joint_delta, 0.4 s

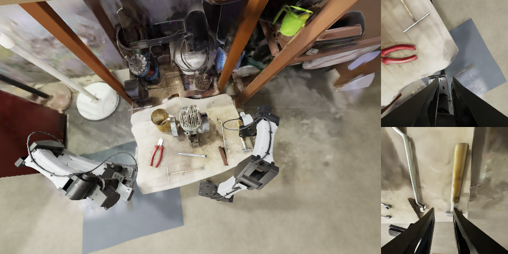R joints -15 117 98 -76 -2 -38, 359 -401 100, -7 5 -100, 38 -92 -7, 35. L joints -108 44 44 -75 -2 -8, -38 175 138, -5 -27 -96, -98 17 0, 25. Camera 136 -127 877, 25 5 -97, 20 -98 0

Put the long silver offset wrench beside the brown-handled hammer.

R584471417561497622499 L500500500500500500499
